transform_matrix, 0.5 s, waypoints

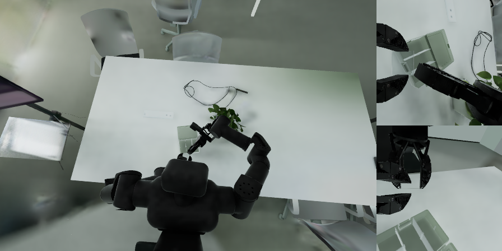R 254 -9 171, -52 56 -65, 68 -19 -71, 20. L 220 17 145, 69 -19 -70, -26 -97 0, 47. Camera 67 -8 1360, 31 2 -95, 7 -100 0
right matrix: 0.517 0.684 -0.515 0.254 0.806 -0.185 0.563 -0.009 0.289 -0.706 -0.646 0.171; gripper: 0.020
left matrix: 0.678 -0.258 0.688 0.220 -0.179 -0.966 -0.186 0.017 0.713 0.003 -0.702 0.145; gripper: 0.047

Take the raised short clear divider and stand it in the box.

right matrix: 0.517 0.682 -0.517 0.239 0.805 -0.182 0.565 0.010 0.291 -0.708 -0.643 0.154; gripper: 0.000
left matrix: 0.681 -0.256 0.686 0.220 -0.180 -0.967 -0.183 0.017 0.710 0.001 -0.705 0.145; gripper: 0.037
